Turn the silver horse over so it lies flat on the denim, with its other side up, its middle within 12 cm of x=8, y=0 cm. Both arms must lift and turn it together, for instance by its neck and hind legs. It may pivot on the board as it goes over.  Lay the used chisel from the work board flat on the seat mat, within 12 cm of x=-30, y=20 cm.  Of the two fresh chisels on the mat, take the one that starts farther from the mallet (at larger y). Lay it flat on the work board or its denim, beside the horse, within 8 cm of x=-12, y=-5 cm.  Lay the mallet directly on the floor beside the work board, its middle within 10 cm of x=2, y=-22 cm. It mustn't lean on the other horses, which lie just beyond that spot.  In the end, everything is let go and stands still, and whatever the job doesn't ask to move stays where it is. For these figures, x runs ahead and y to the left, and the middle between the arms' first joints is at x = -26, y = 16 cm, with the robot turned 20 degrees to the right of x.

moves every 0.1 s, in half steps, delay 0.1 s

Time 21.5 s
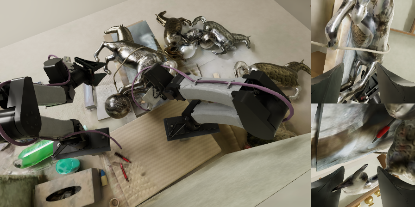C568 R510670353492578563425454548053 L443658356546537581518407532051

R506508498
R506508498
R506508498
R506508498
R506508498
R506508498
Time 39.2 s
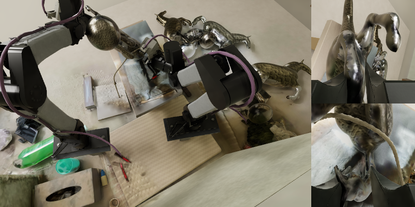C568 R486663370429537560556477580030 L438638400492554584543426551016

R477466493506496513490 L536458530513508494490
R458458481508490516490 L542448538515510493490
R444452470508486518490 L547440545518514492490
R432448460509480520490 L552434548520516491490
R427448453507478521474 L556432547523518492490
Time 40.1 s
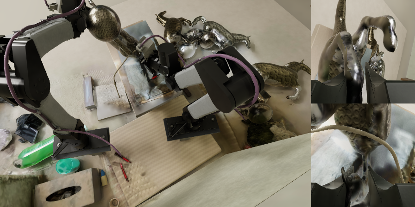C568 R483660370435535567564478573021 L440635407494551586545425548017

R426458445494478527479 L581440547520520496490
R428460444491480530490 L584444550518518496490
R429462446489482531490 L585450545516518497490
R431464445487482532490 L584458542512518498490
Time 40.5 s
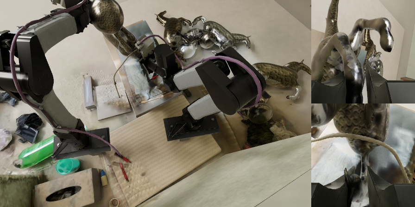C568 R482659369438533571571485569019 L443632412495548587547424545017

R431466445486482532490 L584464537510518499490
R432468447486484532490 L584468535510518499490
R433470446484484535490 L583474533508518499490
R433474446484486535490 L580478530506518500490
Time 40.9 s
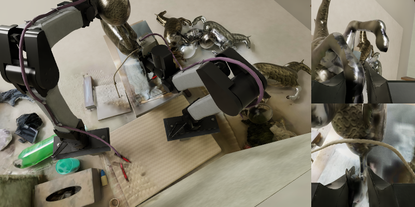C568 R481657369443532576580499561018 L450630418496547588550425542018

R431476445482486535490 L579484528507518502490
R431478445482486534490 L576486525506516500490
R431480445480484534490 L572490524504516501490
R430482443480484534490 L566490522505514503490
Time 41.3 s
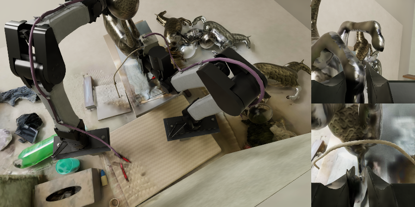C568 R480657369448531579585511551018 L455629421498545589553425540018

R428484442479482537490 L564492521505512503490
R425486439479482537490 L557494519503512503490
R422488438477480537490 L554496518503510503490
R423490439477480537490 L547498516504508505490
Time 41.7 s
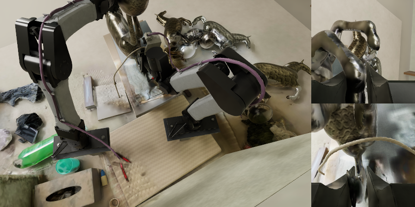C568 R480657369455532583589525538017 L463629425501544590557426536018

R423492439477480537490 L541498516502506506490
R425494439475482538490 L537502515502504506490
R425496441474484536490 L534502514503504508490
R428498442474484536490 L528504514503502508490
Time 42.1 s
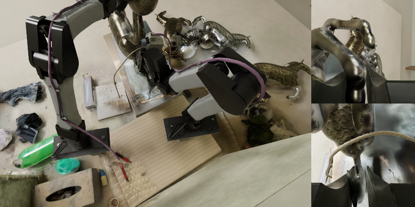C568 R480658369459534585589536528017 L470630427505544590560427532017

R428500442475484538490 L523504513503500508490
R426500443475484538490 L523506511503498508490
R426502443473484539490 L522508509501498508490
R424504443473484539490 L518510509501496508490
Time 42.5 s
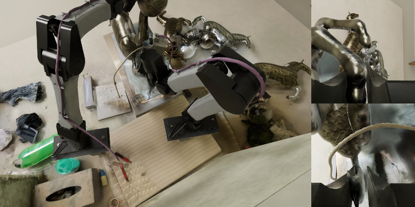C568 R480659368466537586586549513018 L478633429509544590564429528017

R424504443474484541490 L513510508501496508490
R500500500500500500490 L500500500500500500490
R500500500500500500490 L500500500500500500490
R492498496503492495490 L490496501
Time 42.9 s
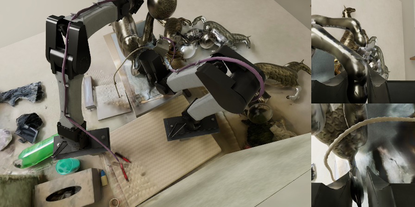C568 R481660368469540586584554505017 L483636430513543589565429525017

R490496495503492497490 L484492503501494502490
R487494494505490496490 L480490504499492504490
R487494494505490496490 L479488505499490504490
R485494492504490494490 L477486506501488504490
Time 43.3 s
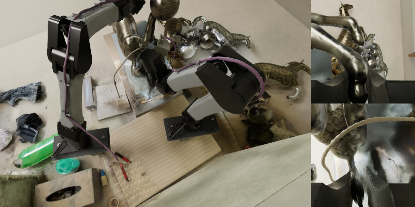C568 R482661368470541586584554503016 L486637431516544588565428523017

R485492492507488496490 L473484507501488504490
R483490493507488496490 L471482508501488504490
R482492491506488494490 L472482510501488504490
R482490491507488496490 L472480510501486504490
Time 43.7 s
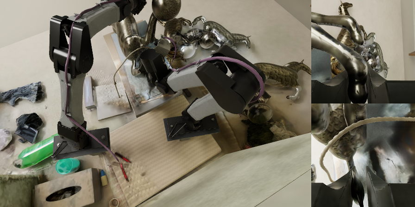C568 R483661369471541586584554503016 L487638431517544588565428523017

R480490492507488496490 L470478510501486504490
R480490490507486496490 L468476511503486503490
R478488491507486496490 L466474511503486503490
R478488491509486495490 L464474512504486505490
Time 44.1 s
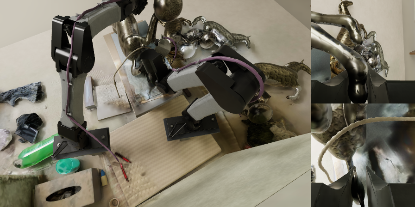C568 R483662369471542586584555501016 L488639431518545587566428524017

R478488491509486495490 L464472512506484504490
R471492482501486504490 L471488514504484507490
R462496475494486515490 L480504515502484512490
R454498469489486523490 L484518516501484515490
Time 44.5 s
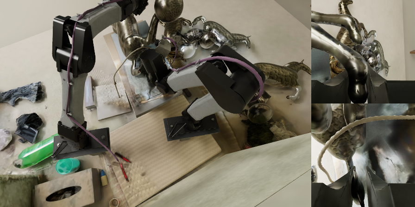C568 R483662368471543586581558498016 L490640431519546587567429523017

R450498464487484523490 L482524516499482517490
R447496463489480523490 L472524516500480519490
R445494462492476520490 L462524519501478521490
R447492461493474517490 L452520520501476521490
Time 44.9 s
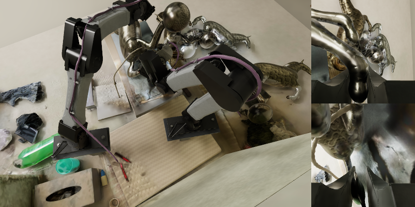C568 R481666366469550581570570484017 L497649430520550584571434522016

R449490460496472512490 L444516523501474521490
R452488463501470504490 L437504525501472516490
R452486465501472504490 L437504525503474516490
R452484463499474504490 L439508527503474516490
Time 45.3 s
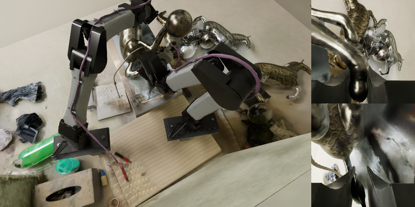C568 R480667365468551580564574478017 L499653429519552583574437523016

R452484463499474504490 L439508527503474514490
R452484463499474504490 L441510526501476515490
R454486463499474503490 L441510524501476515490
R454486465499476503490 L441510524501476515490
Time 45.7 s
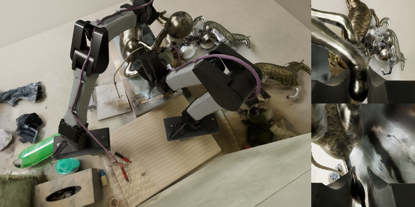C568 R479666365467553578559576473017 L501655429518554582576439523016

R456488464500476500490 L441510524502476512490
R458488463500476500490 L439508525502476512490
R459490465501474497490 L437506525502476512490
R461490467504472494490 L436500528502476512490
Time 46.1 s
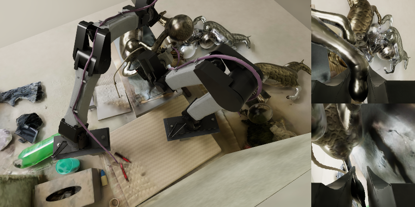C568 R478666364467555577554578468017 L502658428519555581577441523016

R463490466506470492490 L432494529504474511490
R463492466508470491490 L432492529503474509490
R464492468508470491490 L430492530505474509490
R464492468508470491490 L430490530505474509490
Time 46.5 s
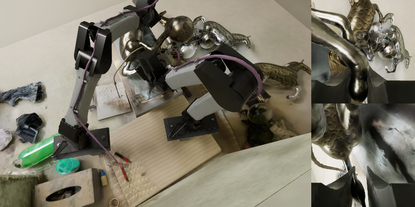C568 R478666364467555577553578467017 L503659428518556581578442523016

R464492468508470491490 L430492530505474509490
R464492468508470491490 L430492530505474509490
R464492468508470491490 L430492530505474509490
R459492461504470494490 L425508517501474515490
R456492456502470499490 L419524504494474521490
R449492450497472503490 L416534495492476526490
R447492442492472507490 L413542485489476529490
R444498434491474510490 L408544478491474530490
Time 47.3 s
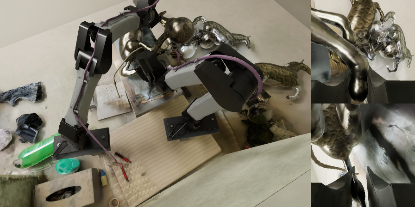C568 R477666363467556576551578464018 L503659427518557580579443523016

R440500427489474512490 L406542471492474532490
R434506417489474516490 L401544464495474535490
R430512410486472520490 L398544460496474537490
R431514409486472522490 L391546459496472539490
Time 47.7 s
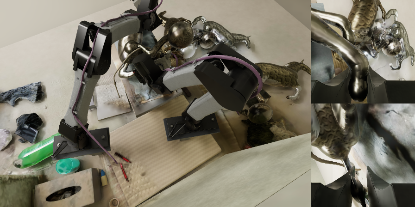C568 R475667360467557575544579459018 L503661424518556581581445520016

R433518408488470521490 L384548461496468539490
R439518413487468519490 L382548468496466539490
R445520417485468518490 L378548476497464541490
R458522425480470517490 L384550486496464539490
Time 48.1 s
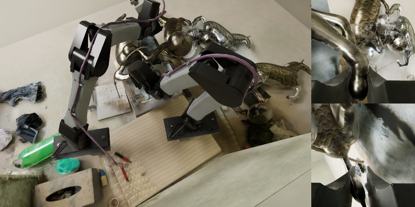C568 R470668356463555575533583455018 L504664418518554582585450515016

R467526433478470516490 L390552493494464538490
R482534441475474513490 L404554503495466535490
R495540447472478511490 L414558508494468534490
R495540447472480510490 L419560510494468534490
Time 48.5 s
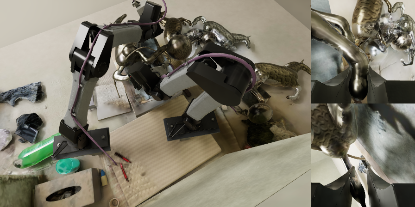C568 R469668355461555573528583452019 L504666417516554582587453514016

R501542453475482506490 L425560515495470529490
R507542458479482501490 L432558517496472525490
R509542459482482498490 L434560518495474523490
R513542462485482494490 L437560521496474520490
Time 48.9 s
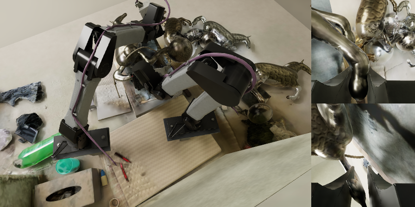C568 R470669355457558569520581445020 L504668417512555582590459514017

R516544465488482489490 L442560522495476516490
R518546466489484487490 L445560525496478514490
R521546470491486486490 L449558525498478511490
R522546471492486484490 L450556527497480509490
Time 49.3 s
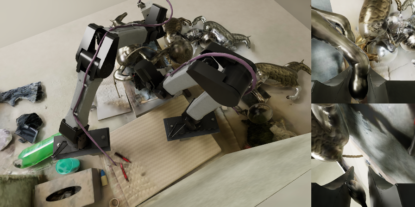C568 R470670354454560566516578440022 L505670417509556582592463515017

R522544471496486482490 L450554527498478507490
R520542472498484482490 L448550526497478505490
R520542472500484481490 L446548527497478505490
R518542471499484479490 L446546527497478505490
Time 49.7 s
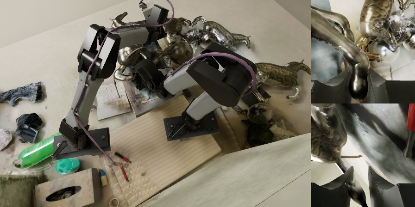C568 R471670354453560564515577438023 L506671417509557582592465515017

R518542471499484479490 L446546527499478503490
R518540471501484478490 L446546527499478503490
R518540471501484478490 L446546527499478503490
R518540471501484478490 L446546527499478504490
R505518484508490480490 L437510538506476500490
R494496494518494484490 L428472550515472495490
R485480505525498485490 L424452557521470493490
R478466516530502488490 L420432563524470490490
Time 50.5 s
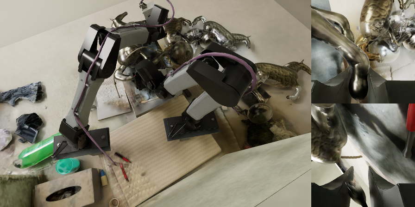C568 R471670355455560566515578439023 L506671417509557582592465515017

R467456526531502492490 L414422571526470489490
R457446536530502496490 L410412579529470486490
R456446532527498499490 L412414576527470487490
R454448526522496503490 L411420574524470490490
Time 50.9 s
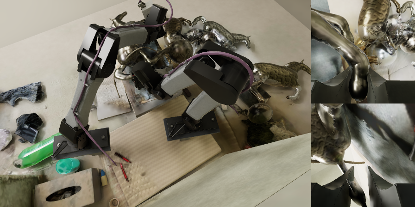C568 R472670357462558572516581444021 L505669419510554583591462514017

R500500500500500500490 L500500500500500500490
R500500500 L500500500500500500490
R503498491 L499498498
R501498491
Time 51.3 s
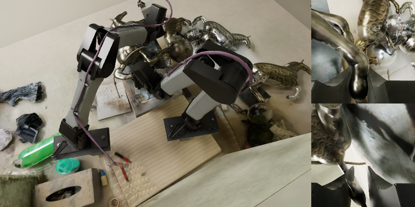C568 R471670357462558572514581443021 L505669419510554583591462514017

R501498491
R501498491503496497490
R501498491505494496490
R504504486503490495490 L497516492498498501490
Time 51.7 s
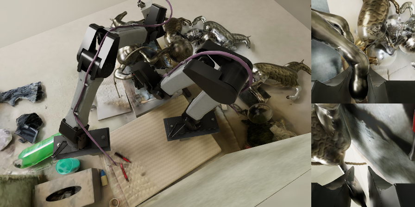C568 R472670357462558572513580442021 L505669419510554583591462514017

R504510480499488492490 L494534489495498504490
R504510480501488491490 L494534489495498504490
R504512475499484490490 L491548486491498505490
R506516473498482488490 L488560483487498506490
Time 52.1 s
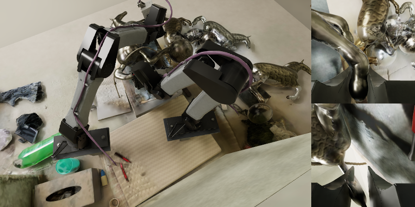C568 R472670357462558572513580442021 L505670419511554584591462513017

R505518471498480488490 L487566481487500506490
R505518471498480488490 L489568479487500506490
R506520468497480486490 L490574476484500510490
R506522466497478486490 L487578475482500510490
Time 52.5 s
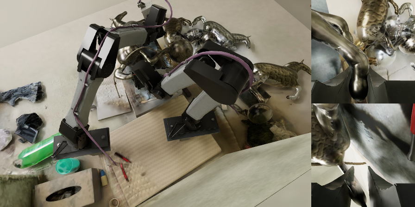C568 R472670357462559571512579441021 L505670419511553584591461513017

R505524465497478484490 L487584473482500510490
R507524464497478484490 L486588471480500511490
R506524462497476484490 L485594469479502511490
R506526462497476484490 L483600468479502511490
